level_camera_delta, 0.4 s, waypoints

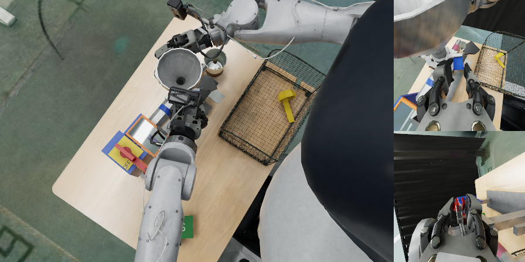R -101 818 375, -92 23 -31, 22 97 7, 24. L -7 820 249, 19 47 86, 98 0 -22, 23. Camera 1107, 0 98 20, 100 0 0

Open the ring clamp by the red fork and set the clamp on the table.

R500500501500500499511 L502499501500500500477
